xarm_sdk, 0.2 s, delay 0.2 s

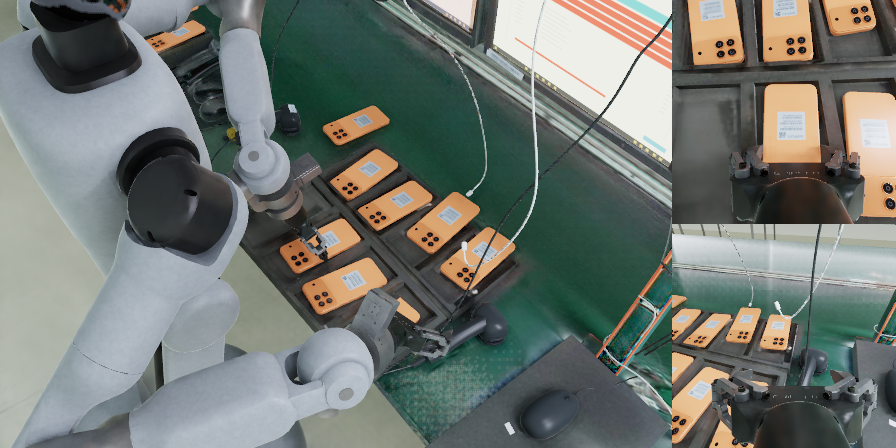R 302 -337 177, 79 21 -58, 27 -96 1, 102. L 298 -14 21, 34 -4 -94, -5 -100 2, 77. Camera -135 -705 1063, 37 53 -77, 82 -57 0
right.set_servo_cartesian([302.3, -337.2, 177.0, 179.3, -54.6, 15.9])
right.set_gripper_position(850)
left.set_servo_cartesian([297.5, -14.3, 20.8, 178.7, -19.7, -2.6])
left.set_gripper_position(642)

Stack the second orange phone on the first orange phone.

left.set_servo_cartesian([299.1, -14.2, 43.9, 178.7, -19.8, -2.6])
left.set_gripper_position(298)
